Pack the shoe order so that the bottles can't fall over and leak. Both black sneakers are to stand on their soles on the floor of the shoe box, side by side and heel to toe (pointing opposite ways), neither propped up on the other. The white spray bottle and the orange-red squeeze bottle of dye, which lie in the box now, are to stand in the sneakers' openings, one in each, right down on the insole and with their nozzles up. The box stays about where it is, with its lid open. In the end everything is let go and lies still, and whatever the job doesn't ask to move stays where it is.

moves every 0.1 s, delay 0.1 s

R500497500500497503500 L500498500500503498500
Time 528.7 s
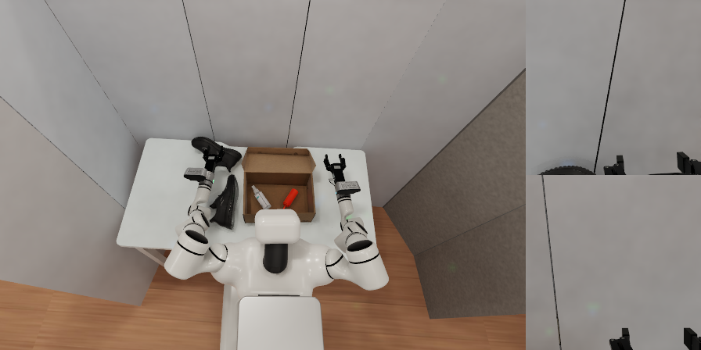C562 R583785430489498599599510512063e580743321 L444787441514502599597478486062e440742329

R500495501501495506500 L500495501500507495500
R502487499501493509500 L499486499500511493500
R501482497502490513500 L499479498501513492500
R500475494502490512500 L499474494500513492500
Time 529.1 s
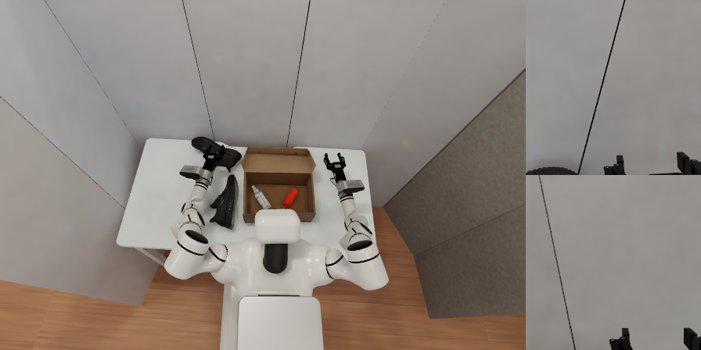C562 R582781430480496598595523520063e584743320 L446783440526501596592469475062e436740331

R497472493503490511500 L501471491500514492500
R490483498498492503500 L500484494495505492500
R490494500495496496500 L498494500495499496500
R485499499492495492500 L501497502492497493500
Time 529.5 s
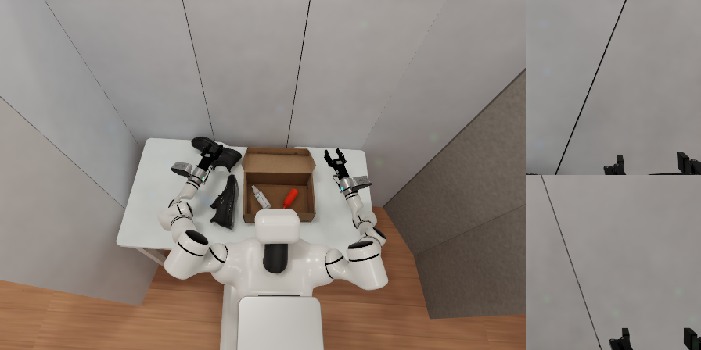C562 R577773429468493595589533532063e595740315 L446777437538501592584458465062e428731337

R477501501489493490500 L500500502489494490500
R470499502488492488500 L502504500486494489500
R470499501488493488500 L502502501486494489500
R469500500488493488500 L500502501486494489500
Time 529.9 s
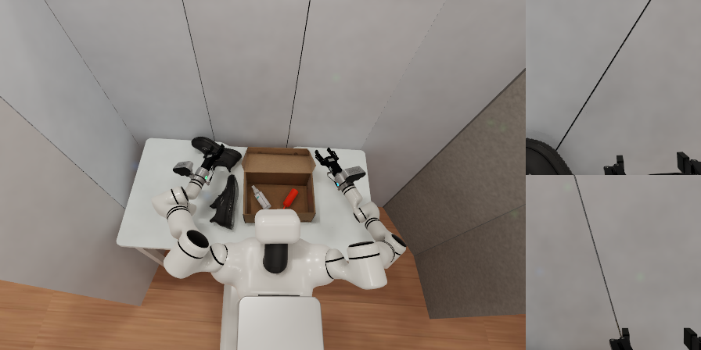C562 R566773429460513591590525536063e607735309 L448779436532511594578441480062e425719345

R468501498487493488500 L501504501486494488500
R467498497487493488500 L501504501486493489500
R466498494487493488500 L502504500486494489500
R467499492487494488500 L502504500487494489500
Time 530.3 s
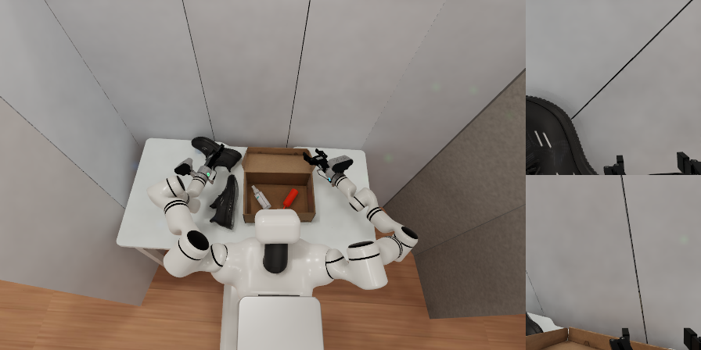C562 R552775427455537582590518541063e613726313 L448782436527526593567426501062e424709349

R480498496493496493500 L500501501493496494500
R480498493493497493500 L501502501492497494500
R475504487488498491500 L501505499488495491500
R475498490492497494500 L501501500492496494500
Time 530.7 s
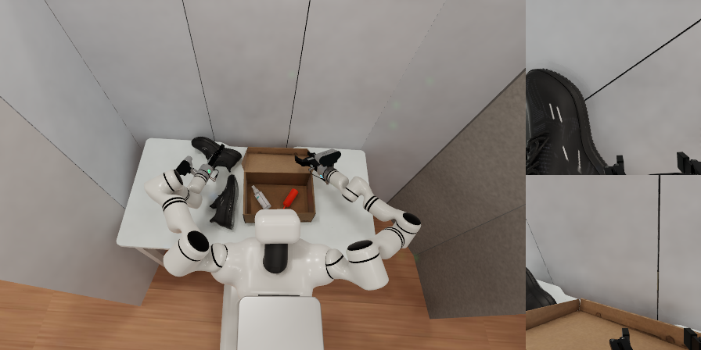C562 R543776423457554572589513543063e613718322 L449784435525536590557419517062e424702351

R477499488493497494500 L501501501493496494500
R476506482489498491500 L502505500489495491500
R475501485491497493500 L502503500491497493500
R475500484492496494500 L501501501492497494500
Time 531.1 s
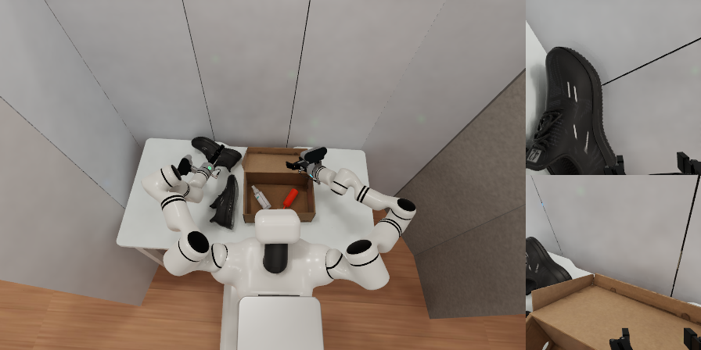C562 R534778417462568563589509544063e609712332 L450786435524545586546417531062e423697352

R474505478489497493500 L501504499490495492500
R474503481491497494500 L502502500491496493500
R474503480492497493500 L501502500491497494500
R476507475490497492500 L501503500491496493500
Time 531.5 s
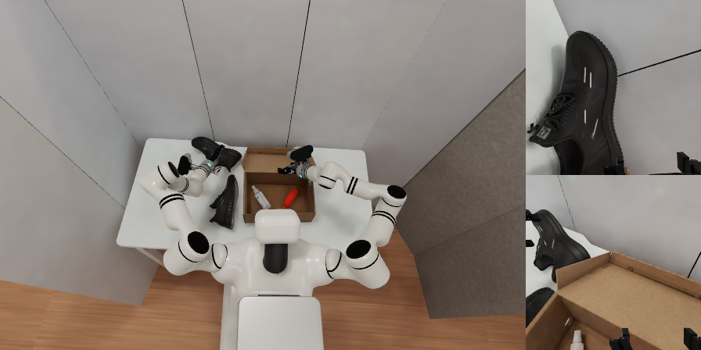C562 R525780409467579552589507546063e601707341 L451788434525554581534417545062e423693352

R475506476490497493500 L500502501492496494500
R477506475491497494500 L500502500493497495500
R477508472491497493500 L500502501493497495500
R476508471490497493500 L500502501494497495500
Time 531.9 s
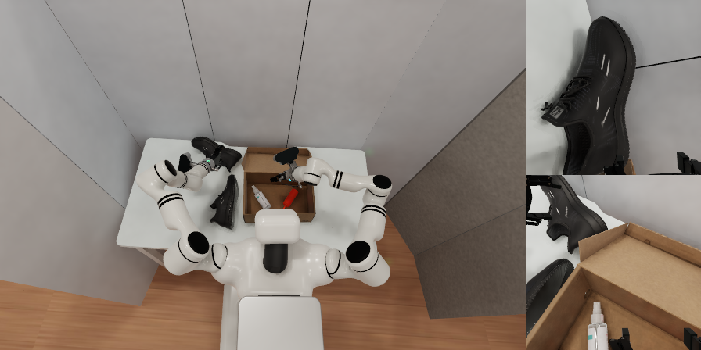C562 R517783398475588539588504548063e589703347 L452790434526561575523421556062e422690352

R476511472490497493500 L498501500497499498500
R477514473491497493500 L497501500
R477516472491497493500 L497500501
R480524480492497495500 L498499501
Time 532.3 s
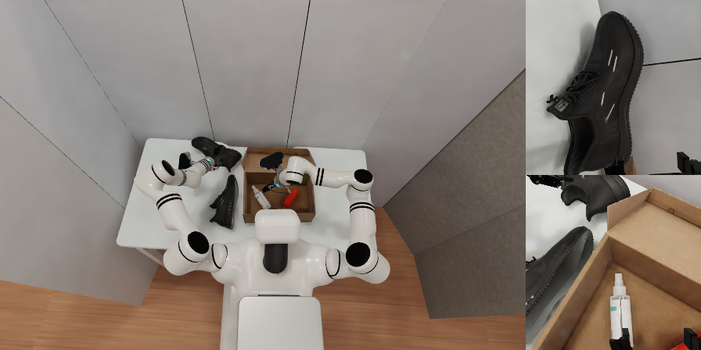C562 R509788387484595526587501550063e575702351 L452790434527563573520422560062e420690351

R484529488495497496500
R488527491496499497500
R488521493497499499500
R492518497
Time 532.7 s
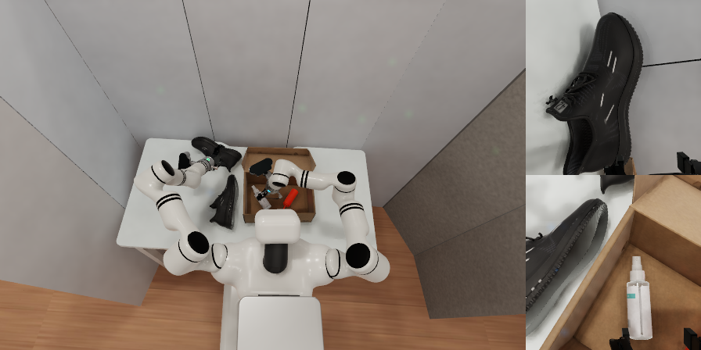C562 R504798382489598519585500552063e565706351 L452790434527563573520422560062e420690351

R495515499
R497512500
R498510500
R498509500
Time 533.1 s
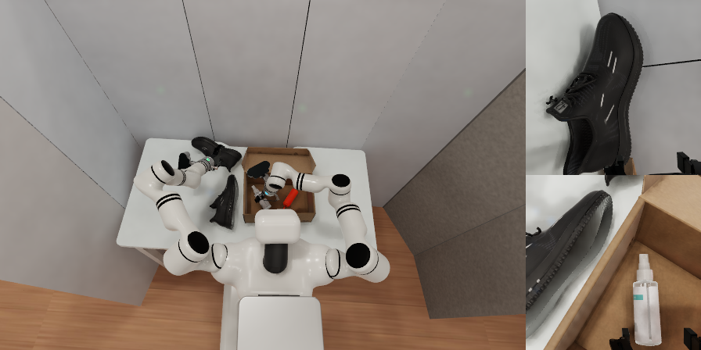C562 R503803382489598518585500552063e562709350 L452790434527563573520422560062e420690351

R498509500
R499508500
R499508500
R499506500
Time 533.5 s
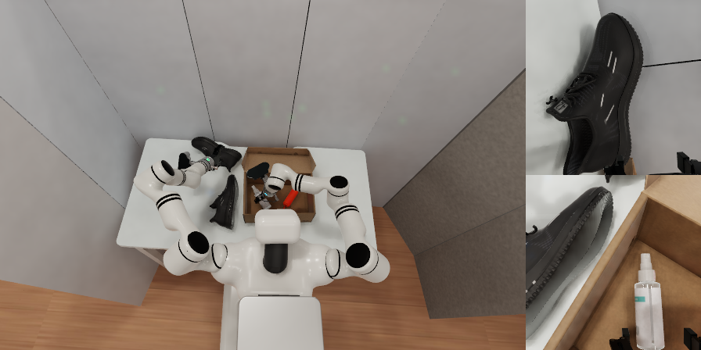C562 R502806383489598518585500552063e561711349 L452790434527563573520422560062e420690351

R499504500
hold
hold
hold
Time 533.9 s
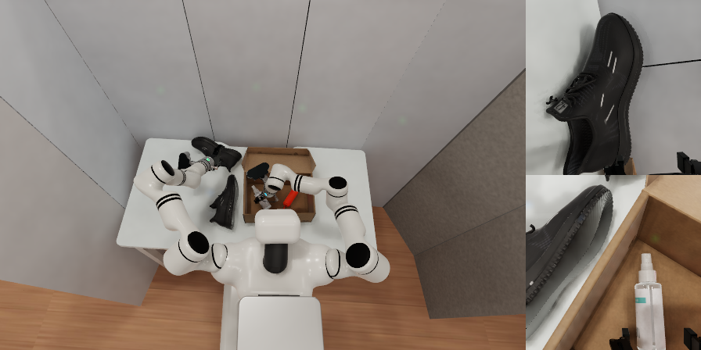C562 R502808383489598518585500552063e560712349 L452790434527563573520422560062e420690351

hold
R500503500
R500506501
R500506501
R499506501
R499506501
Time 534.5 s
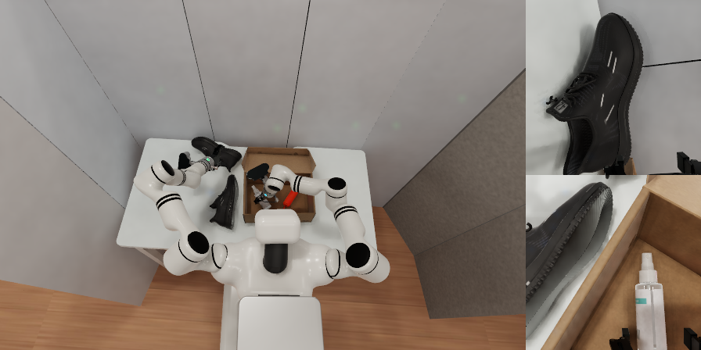C562 R502810383489598518585500552063e560713349 L452790434527563573520422560062e420690351

R500506501500499500500
R500506501
R500507501
R499506501
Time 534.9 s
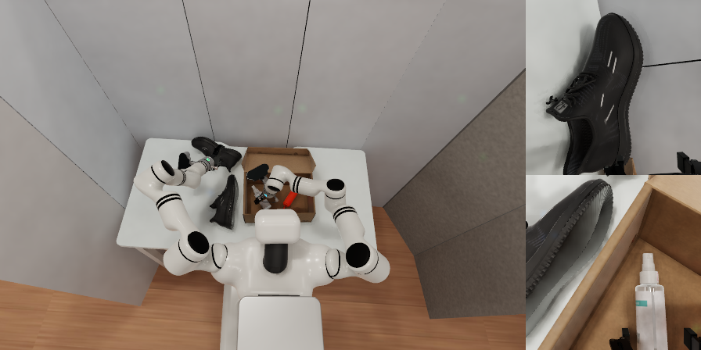C562 R502812384489598518585500553063e559714348 L451790434527563573520422560062e420690351

R499506501
R499506501e497498501
R500505501e498497501
R498503503
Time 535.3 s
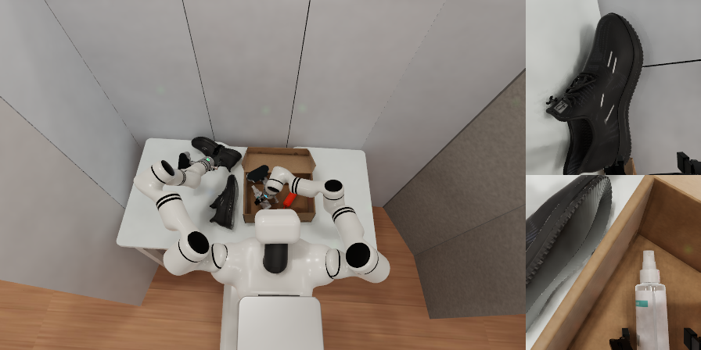C562 R502815384489598518585500553063e558714348 L451790434527563573520422560062e420690351

R498505503
R498505500
R498505500500499500500
R499506501
